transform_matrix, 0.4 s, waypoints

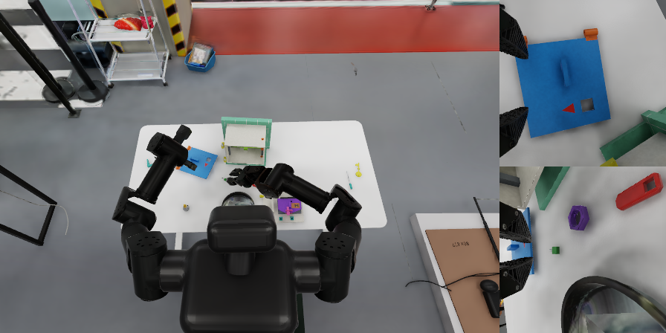R 490 81 61, 36 62 -70, -87 49 -1, 19. L 544 277 72, 25 -16 -96, -50 -87 1, 61. Camera -122 -30 1256, 49 1 -87, 1 -100 -1
right matrix: -0.342 -0.870 0.356 0.490 -0.611 0.494 0.618 0.081 -0.713 -0.006 -0.701 0.061; gripper: 0.019
left matrix: 0.831 -0.498 0.248 0.544 -0.473 -0.867 -0.157 0.277 0.293 0.013 -0.956 0.072; gripper: 0.061

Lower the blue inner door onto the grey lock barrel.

right matrix: -0.342 -0.870 0.357 0.490 -0.611 0.494 0.619 0.081 -0.714 -0.007 -0.700 0.061
left matrix: 0.878 -0.411 0.245 0.558 -0.395 -0.912 -0.114 0.275 0.270 0.003 -0.963 0.073; gripper: 0.062
